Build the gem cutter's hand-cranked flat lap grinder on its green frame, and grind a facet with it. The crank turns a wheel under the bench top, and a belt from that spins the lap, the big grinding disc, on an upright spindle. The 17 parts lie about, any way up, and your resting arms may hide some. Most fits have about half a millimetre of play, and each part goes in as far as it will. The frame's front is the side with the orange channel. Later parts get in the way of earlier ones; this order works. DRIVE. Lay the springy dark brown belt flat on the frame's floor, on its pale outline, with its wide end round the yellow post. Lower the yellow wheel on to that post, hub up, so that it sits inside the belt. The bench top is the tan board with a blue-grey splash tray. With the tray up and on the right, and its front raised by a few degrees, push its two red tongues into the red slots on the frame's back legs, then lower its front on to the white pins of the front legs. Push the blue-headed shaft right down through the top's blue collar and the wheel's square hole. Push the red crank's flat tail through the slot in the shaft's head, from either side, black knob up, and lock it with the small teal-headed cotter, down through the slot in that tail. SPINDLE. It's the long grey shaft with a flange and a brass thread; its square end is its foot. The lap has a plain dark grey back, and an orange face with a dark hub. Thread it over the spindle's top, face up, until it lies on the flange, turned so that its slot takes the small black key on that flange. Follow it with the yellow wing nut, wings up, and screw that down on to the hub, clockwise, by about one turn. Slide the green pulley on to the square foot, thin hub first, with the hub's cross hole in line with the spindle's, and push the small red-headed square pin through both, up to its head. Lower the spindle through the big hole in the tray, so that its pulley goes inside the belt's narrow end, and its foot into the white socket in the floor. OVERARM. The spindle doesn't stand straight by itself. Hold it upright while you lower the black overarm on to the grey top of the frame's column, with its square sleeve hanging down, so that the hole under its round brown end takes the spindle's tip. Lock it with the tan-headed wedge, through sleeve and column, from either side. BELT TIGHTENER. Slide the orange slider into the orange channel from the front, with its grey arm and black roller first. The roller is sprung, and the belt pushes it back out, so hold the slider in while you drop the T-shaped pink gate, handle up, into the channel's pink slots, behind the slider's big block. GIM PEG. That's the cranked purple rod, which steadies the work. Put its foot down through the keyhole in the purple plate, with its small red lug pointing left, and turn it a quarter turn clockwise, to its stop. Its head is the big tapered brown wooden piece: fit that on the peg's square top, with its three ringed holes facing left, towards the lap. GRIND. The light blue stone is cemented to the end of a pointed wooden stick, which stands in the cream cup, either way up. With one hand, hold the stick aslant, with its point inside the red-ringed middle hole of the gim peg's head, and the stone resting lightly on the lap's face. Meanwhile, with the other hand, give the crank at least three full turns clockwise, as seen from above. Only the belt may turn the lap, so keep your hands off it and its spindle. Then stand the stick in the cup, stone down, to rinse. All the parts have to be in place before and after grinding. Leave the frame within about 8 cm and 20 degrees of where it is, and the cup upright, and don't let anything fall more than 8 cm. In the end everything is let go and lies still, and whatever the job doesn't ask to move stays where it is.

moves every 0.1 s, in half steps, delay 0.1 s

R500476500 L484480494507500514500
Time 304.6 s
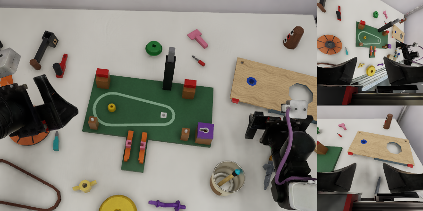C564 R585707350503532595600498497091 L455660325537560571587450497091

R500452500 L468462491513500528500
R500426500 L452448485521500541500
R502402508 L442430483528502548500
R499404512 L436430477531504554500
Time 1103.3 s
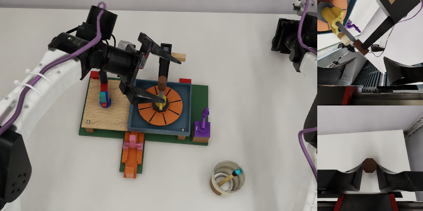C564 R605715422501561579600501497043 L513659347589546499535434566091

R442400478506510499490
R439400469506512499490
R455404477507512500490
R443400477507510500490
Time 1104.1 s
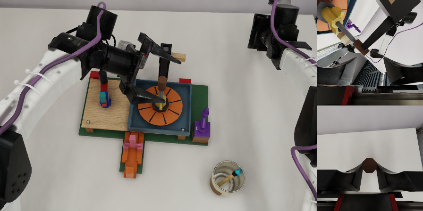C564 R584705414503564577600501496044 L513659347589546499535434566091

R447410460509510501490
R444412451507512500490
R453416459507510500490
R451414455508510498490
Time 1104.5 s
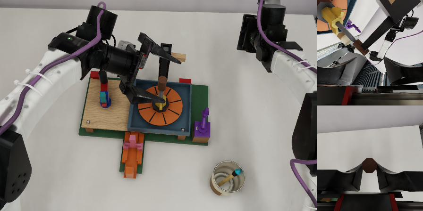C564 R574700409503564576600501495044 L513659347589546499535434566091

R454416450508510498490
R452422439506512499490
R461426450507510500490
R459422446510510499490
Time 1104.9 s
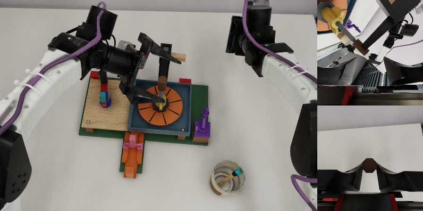C564 R567696403504565576600500495044 L513659347589546499535434566091

R462426441510512499490
R461428428508514498490
R467430442508512498490
R466428439510510499490
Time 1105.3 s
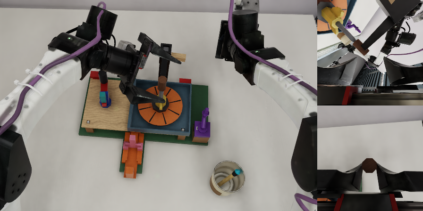C564 R558692395504565576600500494044 L513659347589546499535434566091

R472430433510512499490
R471436421508512498490
R478438435508512498490
R478438432510512499490
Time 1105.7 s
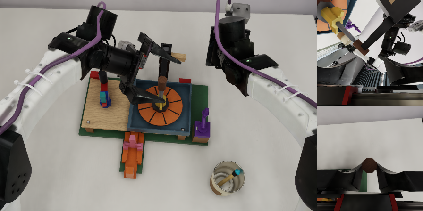C564 R549687385505565576600499495044 L513659347589546499535434566091

R483442428510512499490
R484448412509514497490
R488448427508512498490
R491444427513512499490
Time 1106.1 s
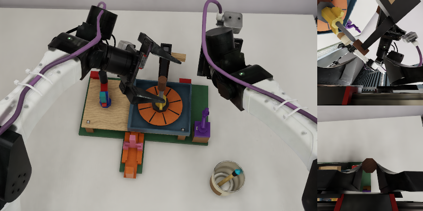C564 R543684374505564577600498495044 L513659347589546499535434566091

R498448424513514499490
R498456410511514498490
R499456425511512498490
R502456425513512499490
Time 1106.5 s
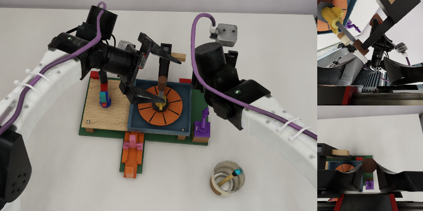C564 R540681365506562578600498494044 L513659347589546499535434566091

R514462425514514497490
R517470420512514496490
R514468428512512496490
R518468447511512498490
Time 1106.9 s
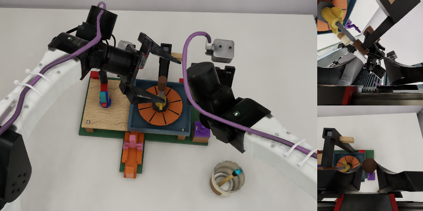C564 R537678353506560580600498495044 L513659347589546499535434566091

R524484463511514498490
R528498473508512498490
R526504476508512498490
R520496484510510499490
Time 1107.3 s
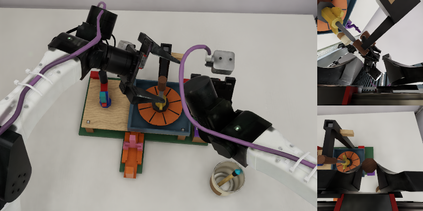C564 R538681348508560580600496493044 L513659347589546499535434566091

R514486490513510502490
R512482493515510503490
R512480493517510504490
R512482493516508506490
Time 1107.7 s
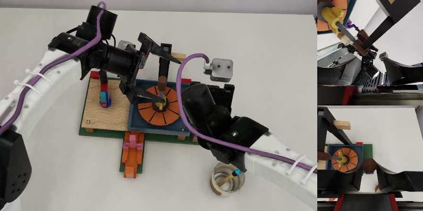C564 R538684346509560580600494493044 L513659347589546499535434566091

R513476494514508504490
R512478496512508503490
R512478496511508502490
R511478498511508502490
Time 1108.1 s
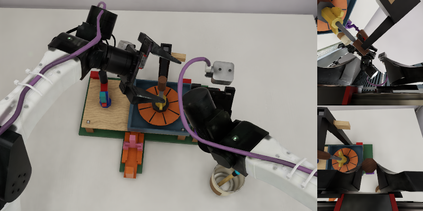C564 R538684346509558581600496492044 L513659347589546499535434566091

R514478497509508501490
R514478497509508501490
R511478498509506501490
R510482499506506502490
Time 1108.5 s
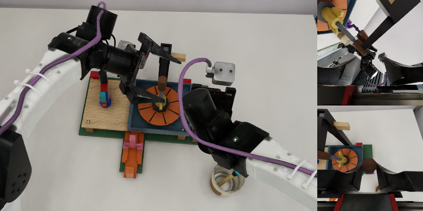C564 R539682346510557582599496490044 L513659347589546499535434566091

R506490502
R503498502
hold
hold
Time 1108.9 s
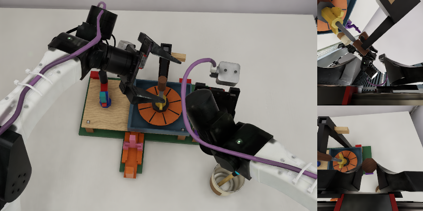C564 R540681346511555583599497488044 L513659347589546499535434566091

hold
R499508502
R499514504497496501490
R501518506496496502490
R501518506494496501490
R498516503494494501490
R495512504496494499490
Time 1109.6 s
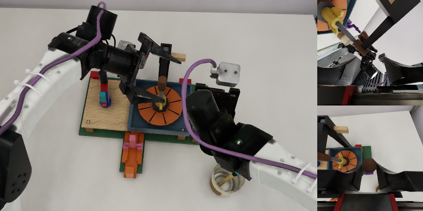C564 R540682346511555583599498488044 L513659347589546499535434566091

R493512503497494501490
R494512501496494499490
R494512501496494499490
R497512501496494499490
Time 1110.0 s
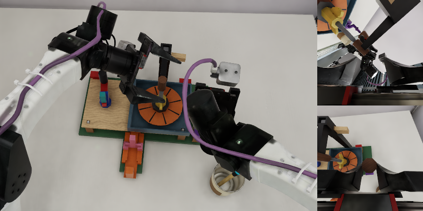C564 R540682346510555583599498489044 L513659347589546499535434566091

R499510502
R499508502
R497504501
hold
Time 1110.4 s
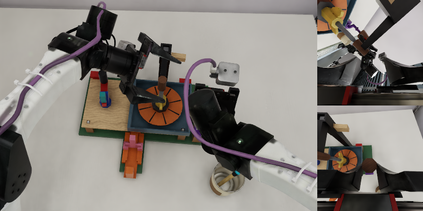C564 R540683346508556582600498491044 L513659347589546499535434566091

hold
hold
hold
hold
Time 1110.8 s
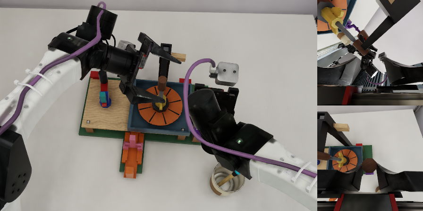C564 R539683346508557582600498491044 L513659347589546499535434566091

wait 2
R502500501
R502504501498500499490
R502506501
R502510501498500496490
R502508501
R503506499
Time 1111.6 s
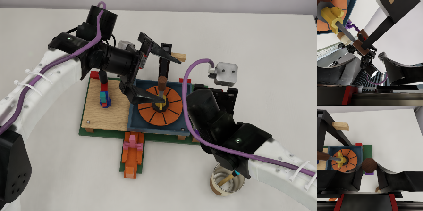C564 R539684346509557582600497491044 L513659347589546499535434566091

hold
hold
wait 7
R502500501503496502490
R499502502504490505490
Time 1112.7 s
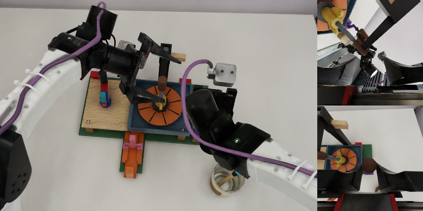C564 R539685346509557581600496492044 L513659347589546499535434566091

R499506502504488505490
R496500502506486509490
R494502498503488507490
R494508498501490506490
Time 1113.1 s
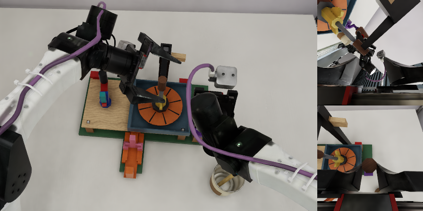C564 R540687346505556583600498496044 L513659347589546499535434566091

R494510498501494503490
R494514498
R497516498
R497516498
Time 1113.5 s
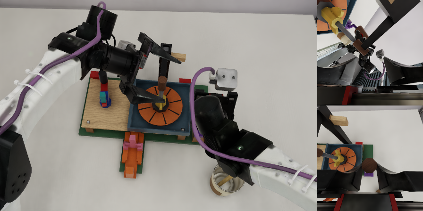C564 R540688347503555584600499497044 L513659347589546499535434566091

R497516498
R500500500500500500490
hold
hold
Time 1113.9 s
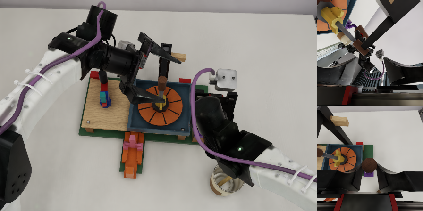C564 R540688347503554584600499497044 L513659347589546499535434566091

hold
R500500500496496502490
R500498500493492503490
R499496502491490503490
R499496502488488507490
R499496502489490505490
R500496500491492503490
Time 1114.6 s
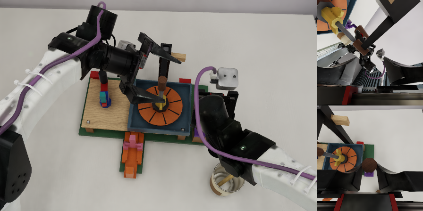C564 R540689347499557582600501501044 L513659347589546499535434566091

R500492500494494501490
R497490501
R498488499
R498488499
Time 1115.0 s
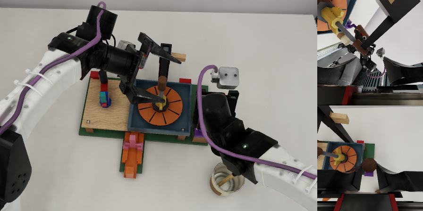C564 R540689347497558582600502502044 L513659347589546499535434566091

R498490499
R500490500
R500490500
R500490500
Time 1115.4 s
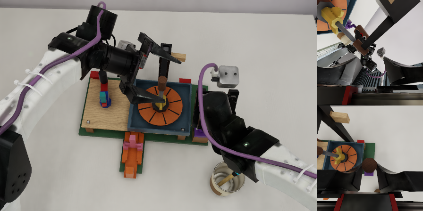C564 R539689347496559580600502503044 L513659347589546499535434566091

R500490500
R502492501
R502492501
R501492503
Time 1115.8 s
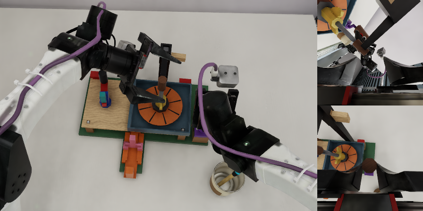C564 R539689347496560580600502504044 L513659347589546499535434566091

R499496502503498499490
R499502502503494499490
hold
hold
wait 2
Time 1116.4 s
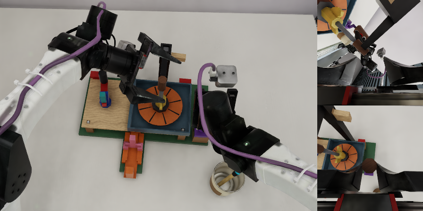C564 R539689347494560580600501507044 L513659347589546499535434566091

hold
hold
hold
hold
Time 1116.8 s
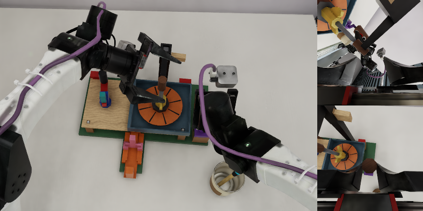C564 R539689347494559580600501507044 L513659347589546499535434566091

hold
hold
R500504500
R500504500
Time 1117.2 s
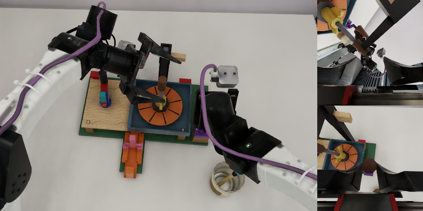C564 R539689347493559581600501507044 L513659347589546499535434566091

R500504500
R500504500
R500504500
R500504500
R500504500
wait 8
R497508498
R495514497
R495514497
R495512497
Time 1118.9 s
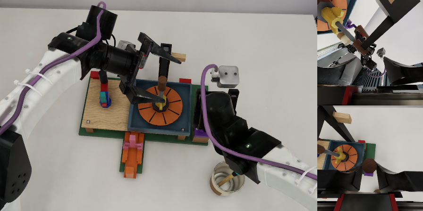C564 R539689347494558581600502506044 L513659347589546499535434566091

R497512498
R495512497
R495512497
R495512497
R497512498
R498512499
R500500500500500500490
R500500500
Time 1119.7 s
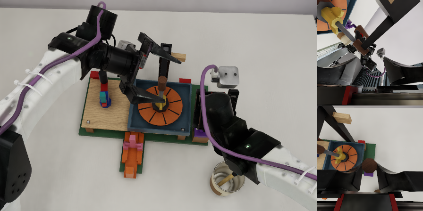C564 R539689347494558582600502506044 L513659347589546499535434566091

hold
hold
R498502499500500500524
R498502499500500500524
R498500499500500500523
